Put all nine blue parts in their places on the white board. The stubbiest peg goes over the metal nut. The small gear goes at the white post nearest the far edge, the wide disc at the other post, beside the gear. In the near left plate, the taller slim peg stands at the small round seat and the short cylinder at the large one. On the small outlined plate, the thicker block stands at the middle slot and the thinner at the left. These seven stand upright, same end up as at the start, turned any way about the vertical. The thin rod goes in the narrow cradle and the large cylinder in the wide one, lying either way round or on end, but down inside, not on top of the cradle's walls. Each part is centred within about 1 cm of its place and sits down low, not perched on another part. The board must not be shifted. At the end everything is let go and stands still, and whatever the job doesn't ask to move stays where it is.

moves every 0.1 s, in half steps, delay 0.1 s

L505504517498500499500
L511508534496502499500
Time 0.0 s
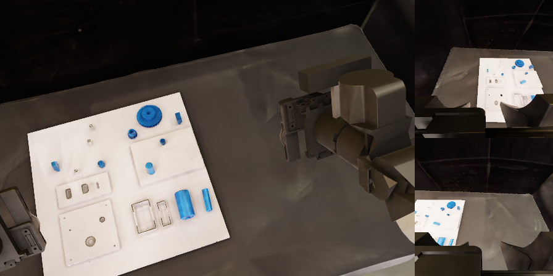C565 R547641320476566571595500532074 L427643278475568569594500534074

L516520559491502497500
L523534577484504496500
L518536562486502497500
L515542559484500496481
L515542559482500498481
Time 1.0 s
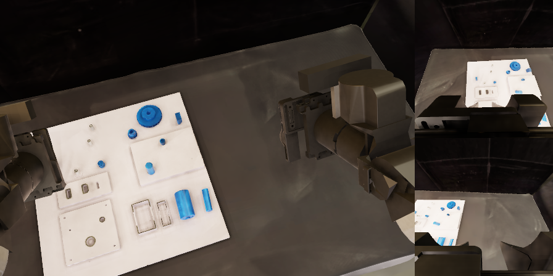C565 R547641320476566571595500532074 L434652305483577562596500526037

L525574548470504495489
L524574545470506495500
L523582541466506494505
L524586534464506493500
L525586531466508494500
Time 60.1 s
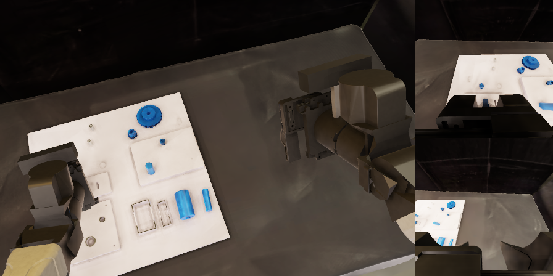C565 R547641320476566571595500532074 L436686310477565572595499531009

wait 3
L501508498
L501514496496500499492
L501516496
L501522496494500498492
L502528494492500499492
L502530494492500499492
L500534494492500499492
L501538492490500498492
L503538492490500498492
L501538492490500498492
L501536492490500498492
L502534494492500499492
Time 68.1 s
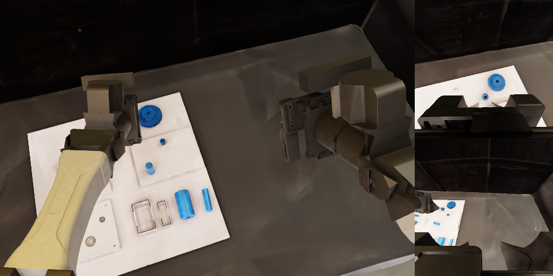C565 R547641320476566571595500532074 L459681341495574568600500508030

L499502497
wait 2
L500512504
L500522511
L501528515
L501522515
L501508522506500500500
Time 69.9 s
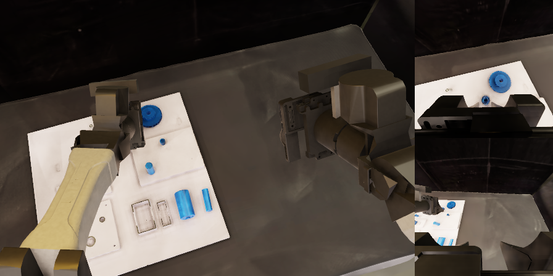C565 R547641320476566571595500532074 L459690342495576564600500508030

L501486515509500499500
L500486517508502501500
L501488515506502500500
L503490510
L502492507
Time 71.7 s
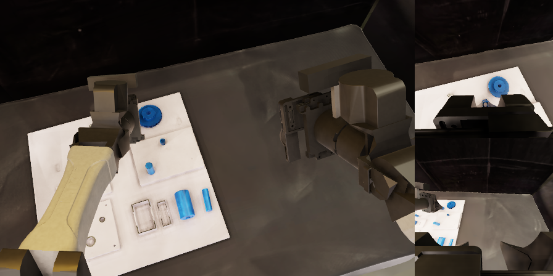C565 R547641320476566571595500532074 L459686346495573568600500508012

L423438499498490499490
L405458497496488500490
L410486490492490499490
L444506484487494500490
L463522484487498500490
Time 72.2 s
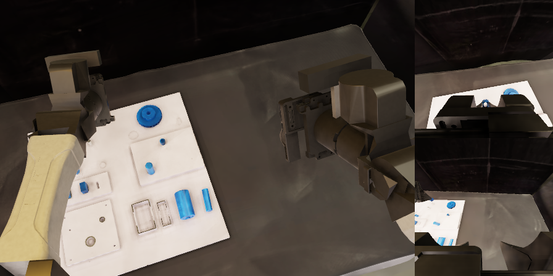C565 R547641320476566571595500532074 L443673349488569571599500516012

L473530486488500498490
L476528489490500498490
L473522492492498497490
L472514494494498498490
L479514492
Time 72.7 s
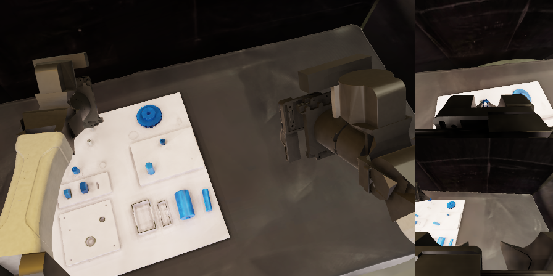C565 R547641320476566571595500532074 L437676349487572569598500518012

L492516493
L498522493496500499490
L500528494
L500534494
L501538492
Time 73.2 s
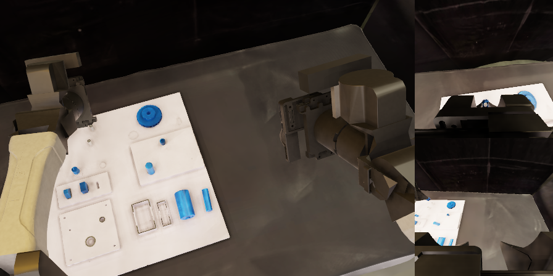C565 R547641320476566571595500532074 L434676350486571569598500519012

L502534490494500498490
L503528491
L503524491
L503522491
L502522490
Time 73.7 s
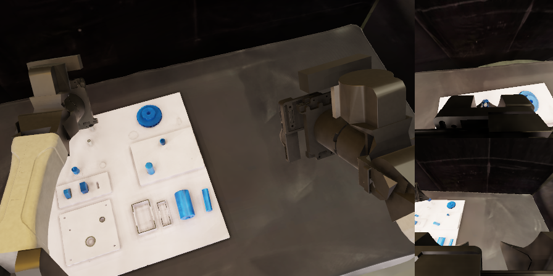C565 R547641320476566571595500532074 L434678350486571569598500519012

L503518491
L502510494
L501504496
L501504496
hold
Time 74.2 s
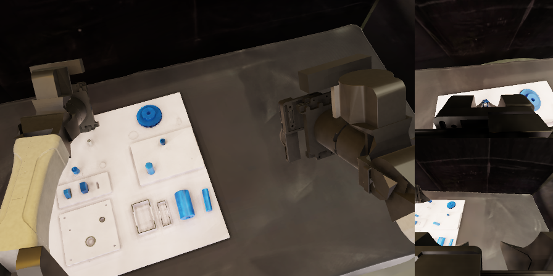C565 R547641320476566571595500532074 L434681349487572568598500519012

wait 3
L500504500
L500510500498500499490
L500512500
L500514500497500501490
L500518500496500500490
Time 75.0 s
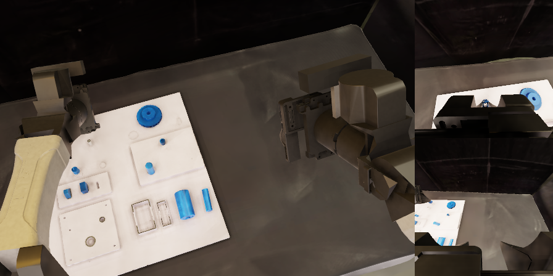C565 R547641320476566571595500532074 L435682348487573567598500519012

L498520499
L498522499
L500500500
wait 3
L499496502502502501490
L497490503
L499490504
L499490504
L499490504
L499490504
L499490504
L499490504
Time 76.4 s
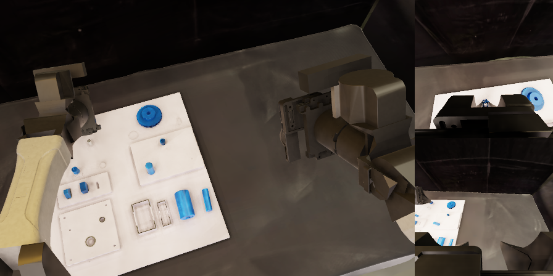C565 R547641320476566571595500532074 L435684348487574566598500519012

L497492503
L497494501
L498496499
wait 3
L500504500
L498510499499500502490
L499514497
L499518497497500501490
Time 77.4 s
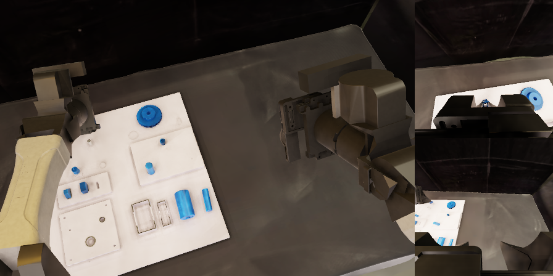C565 R547641320476566571595500532074 L435683348488574567598500518012

L501526498
L501528498
L501534498
L501540498
L501540496
L501540498
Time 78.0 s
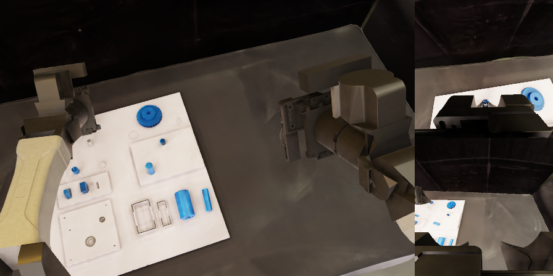C565 R547641320476566571595500532074 L435684348488573567598501517012

L501540496
L501536496
L500532496
L501528496
L501526496
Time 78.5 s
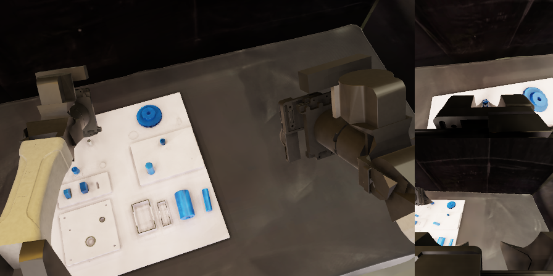C565 R547641320476566571595500532074 L434687348488573567598501517012

L501526496
L501526496
L501524496
L501518496
L501510496
L501508496
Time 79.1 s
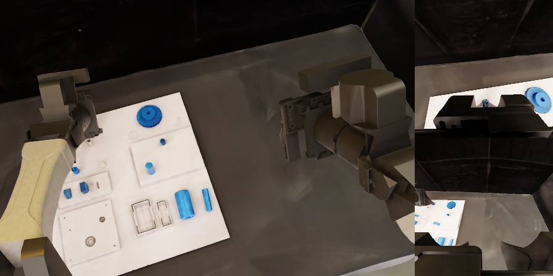C565 R547641320476566571595500532074 L434689349488573567598501517012

L501508496
L501508496
L501508496
L501508496
L500508496
L500508496
L500506496
L501506496
L501506496
L501506496
L500506496
L500506496
L501506496
L501506496
L501506496
L500506496496500499514
L500506496496500500514
L501506496496500500514
L501490503
L498482506
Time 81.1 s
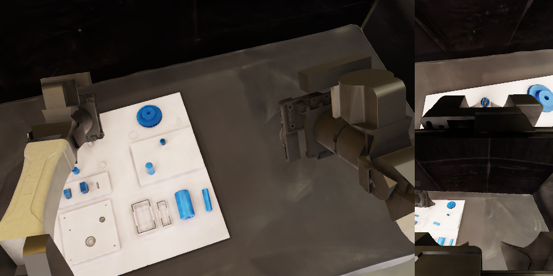C565 R547641320476566571595500532074 L435692347489576565599500517026

L496482505
L496482505
L495484507
L497484508
L497484509506500500500
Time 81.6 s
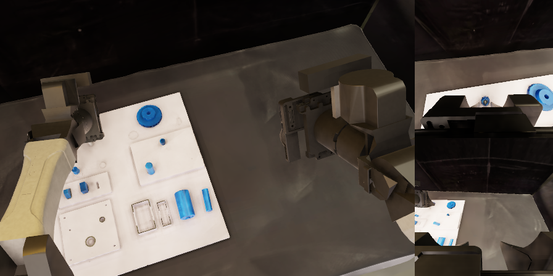C565 R547641320476566571595500532074 L435692347488577563599501517026

L498484512506500500500
L498484512506500500500
L500484511506500500500
L498486510506500500500
L499490508
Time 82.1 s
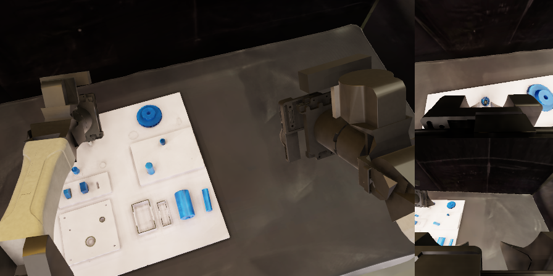C565 R547641320476566571595500532074 L435691347488576564598501517026

L499490508
L500490506
L500492506
L501494503
L502494501
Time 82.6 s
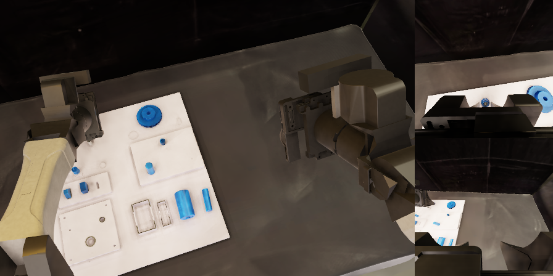C565 R547641320476566571595500532074 L435691348488575565598501517026

L501496498
hold
hold
hold
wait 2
L501496498
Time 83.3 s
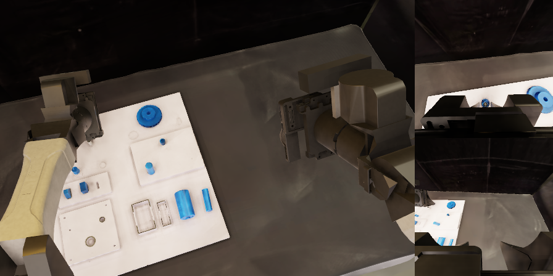C565 R547641320476566571595500532074 L435691348488575565598501517026

L502494501
L502492501
L502492501
L500492500
L500492500
L500474500
L502456501
L523430502504504501506
L544408508508506501506
L566412512510508502518
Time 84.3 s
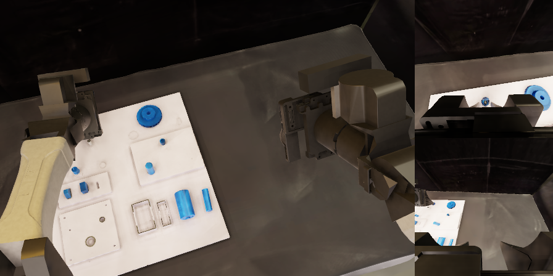C565 R547641320476566571595500532074 L435687347488575565599501517030

L588426515510510502513
L595450514508510501507
L595478509504508500504
L585492508504504501505
L574494508506502502500
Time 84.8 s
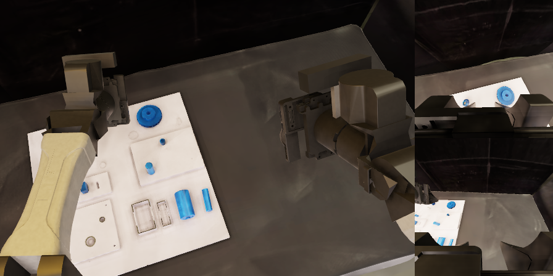C565 R547641320476566571595500532074 L452676350494571571600500508049

L548494509
L541500511506500500500
L532508512506498500500
L532512512506500500500
L531516509
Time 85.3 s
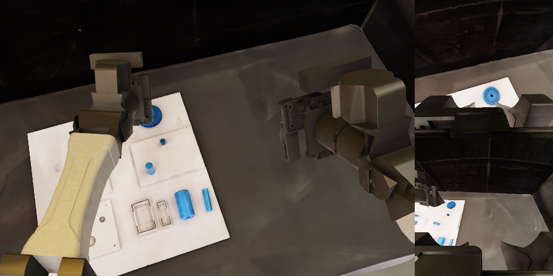C565 R547641320476566571595500532074 L463676351496569573600500504049

L529514509
L521518508
L511526506502498501500
L504534506
L501538503
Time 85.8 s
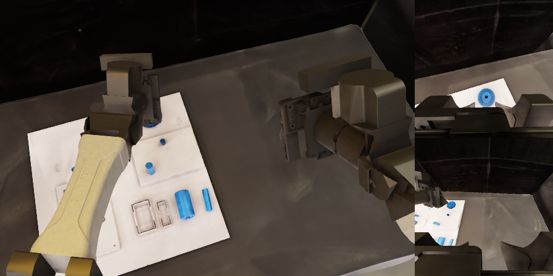C565 R547641320476566571595500532074 L467677352498567574600500503049

L504532506
L504528506502498501500
L504526506
L505524504
L505518504
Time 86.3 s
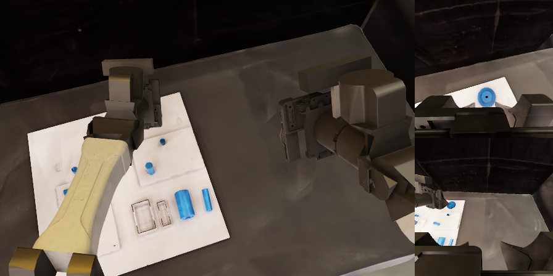C565 R547641320476566571595500532074 L467680352497567574600500503049

L504514506
L505516504
L504516501
L504518501
L500520500
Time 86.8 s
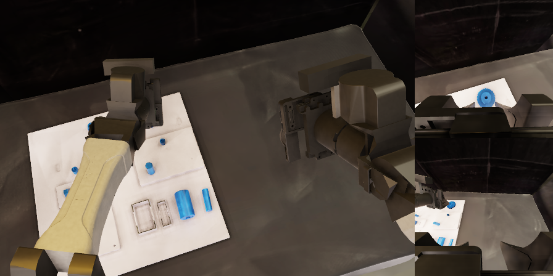C565 R547641320476566571595500532074 L468679353497566575600500504049

L498520499
L498518499
L498518499
L499514497
L498506499
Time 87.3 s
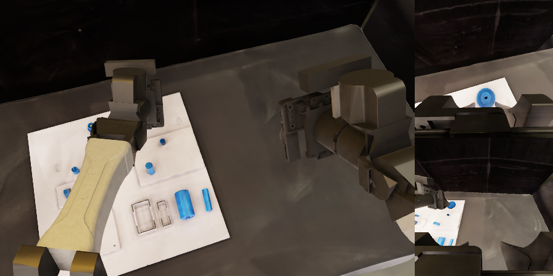C565 R547641320476566571595500532074 L468681353497566575600501504049

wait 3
L499508508
L499518515
L501522520
L500516517
L500504517
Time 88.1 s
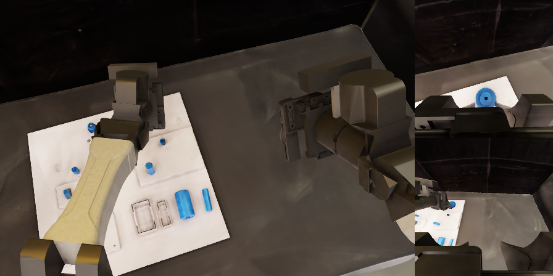C565 R547641320476566571595500532074 L468685354496568574600501504049

L499494519
L500492523507502498500
L500496523506502500500
L500498517
L503498516
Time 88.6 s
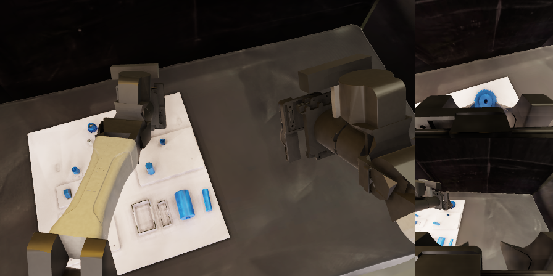C565 R547641320476566571595500532074 L468689355496568573600501504049

L500496517
L498494516
L498496512
L499494508
L499496508
